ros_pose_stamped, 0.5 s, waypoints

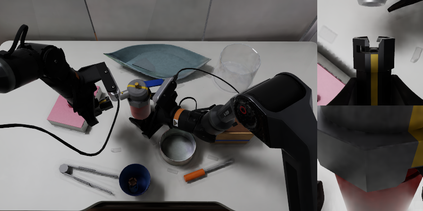R 355 25 39, 45 79 -41, 87 -50 -1, 92. L 307 142 133, 8 -20 -98, -88 -47 2, 28. Camera 0 -28 706, 48 0 -88, 1 -100 0
right_pose: {position: {x: 0.3555, y: 0.0252, z: 0.0393}, orientation: {x: -0.729, y: -0.419, z: -0.467, w: 0.274}}
right_gripper: {position: 0.0917}
left_pose: {position: {x: 0.3073, y: 0.1422, z: 0.1330}, orientation: {x: 0.852, y: -0.512, z: 0.087, w: 0.063}}
left_gripper: {position: 0.0279}

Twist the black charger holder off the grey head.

right_pose: {position: {x: 0.3615, y: 0.0305, z: 0.0555}, orientation: {x: -0.714, y: -0.413, z: -0.490, w: 0.283}}
right_gripper: {position: 0.0916}
left_pose: {position: {x: 0.3073, y: 0.1421, z: 0.1330}, orientation: {x: 0.852, y: -0.512, z: 0.087, w: 0.063}}
left_gripper: {position: 0.0178}
